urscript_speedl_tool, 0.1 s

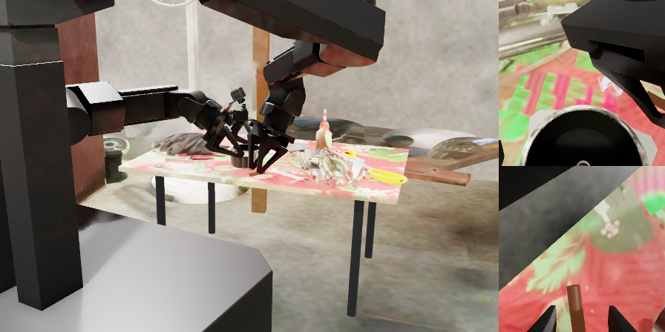R 20 340 1152, -39 90 -20, -48 -1 88, 33. L -4 319 1233, 78 57 -27, -33 0 -95, 99. Camera 361, 0 28 96, 100 -1 0

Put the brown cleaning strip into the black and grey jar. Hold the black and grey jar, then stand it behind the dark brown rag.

speedl(in_tool([0.003, -0.004, 0.008, 0.00, 0.00, 0.00]), a=5) # right
rq_move(173) # right
speedl(in_tool([0.008, 0.005, 0.004, -0.03, 0.04, 0.01]), a=5) # left
rq_move(3) # left
